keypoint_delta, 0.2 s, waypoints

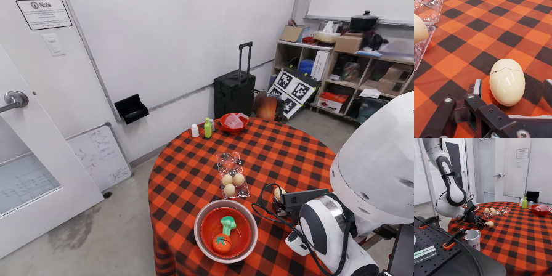R 265 639 411, -8 50 86, 100 -1 10, 70. Camera 674, -3 63 78, 100 5 0

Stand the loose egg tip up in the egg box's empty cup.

R498508506496501499505502498
